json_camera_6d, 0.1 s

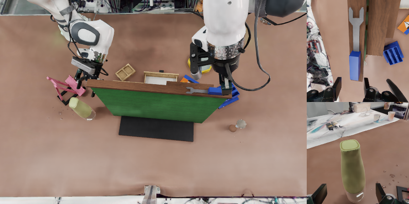R -345 -47 924, -39 87 31, -87 -46 19, 85. L 240 -53 610, 31 50 81, 9 -86 50, 42. Camera 1042, -2 -34 -94
{"right": {"position": [-0.345, -0.047, 0.924], "rotation": [-0.301, 0.194, -0.934, -0.870, -0.457, 0.185], "gripper": 0.085}, "left": {"position": [0.240, -0.053, 0.610], "rotation": [-0.946, 0.079, 0.314, 0.093, -0.863, 0.497], "gripper": 0.042}}

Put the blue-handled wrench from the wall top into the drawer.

{"right": {"position": [-0.345, -0.047, 0.924], "rotation": [-0.301, 0.195, -0.933, -0.870, -0.457, 0.185], "gripper": 0.085}, "left": {"position": [0.241, -0.049, 0.621], "rotation": [-0.951, 0.069, 0.302, 0.092, -0.867, 0.490], "gripper": 0.042}}
